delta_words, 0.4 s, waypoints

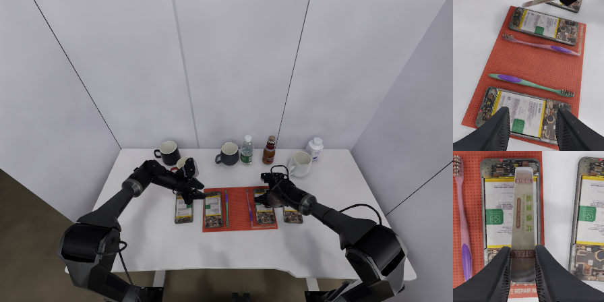R 159 764 404, 1 94 33, 100 -1 0, 19. L -104 697 413, 67 73 11, 26 -9 -96, 37. Camera 853, -1 75 66, 100 2 0

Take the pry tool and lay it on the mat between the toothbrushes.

R left 91 down 15 near 14 tipaway 13 ccw 1 tipleft 1 close 14 L right 0 open 1
